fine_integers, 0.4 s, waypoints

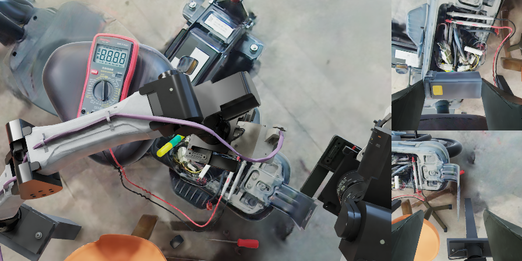R 322 -258 297, 48 2 -88, -4 -100 -5, 75. L 335 -39 180, 12 -40 -91, -99 -15 -7, 68. Camera 131 -101 993, 24 13 -96, 46 -89 0
32235,-25813,29664,-30053,855,-7653,7451,33484,-3891,17951,21622,-18853,5318,6792

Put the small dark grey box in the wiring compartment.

30803,-30403,30864,-30381,-53,-8358,8700,33527,-6127,13951,21365,-18612,5364,2700
